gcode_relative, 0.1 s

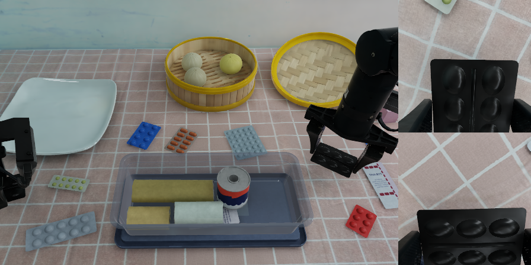R 399 -217 60, 0 1 -100, -58 -82 -1, 71. L 338 363 61, 0 0 -100, -93 -36 0, 54. Camera 19 40 526, 69 -2 -73, -2 -100 0

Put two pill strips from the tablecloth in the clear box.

T1 G91 G1 X-5.5 Y8.0 Z14.3 A0.9 B-2.1 C-3.9 S30.3
T2 G91 G1 X-1.2 Y-19.6 Z8.6 A-0.1 B-0.2 C3.5 S12.9
